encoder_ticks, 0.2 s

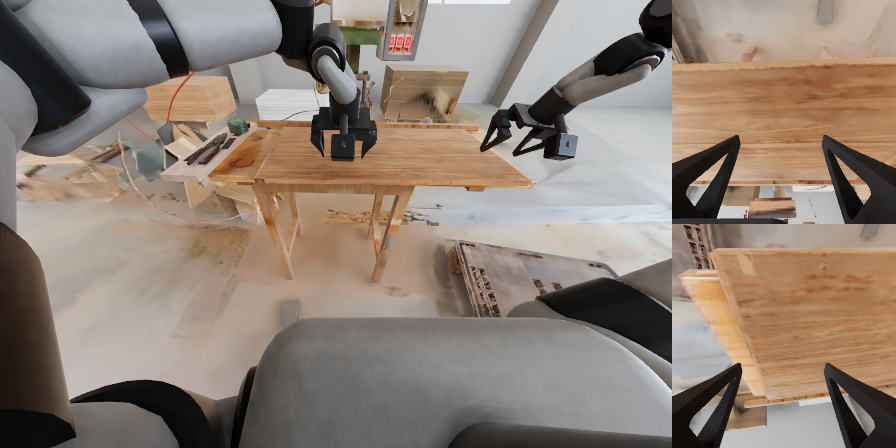R joints 34 134 69 -75 -29 -85 -19, 526 -356 47, 34 12 -93, -1 99 12, 89. L joints -89 40 -61 -95 -16 -45 -78, 503 40 46, 30 -2 -95, 4 100 0, 89. Torso joints 326. Base. Camera 63 58 248, 70 0 -71, 0 -100 1
2431,3575,2832,1193,1714,1079,1829,89,1032,2508,1359,968,1864,1531,1155,89,326,0,0,2048

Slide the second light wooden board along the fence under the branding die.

2430,3575,2829,1191,1714,1081,1832,89,1032,2508,1359,968,1864,1531,1155,89,326,0,0,2048
